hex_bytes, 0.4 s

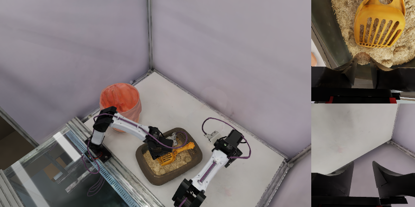R 382 986 411, 34 88 32, 74 -46 49, 51. L -9 1128 502, 16 96 22, 41 14 -90, 37. Camera 1200, 0 79 61, 100 0 0

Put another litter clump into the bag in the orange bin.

8008008008008008006A38048027F47FA8097FDA52
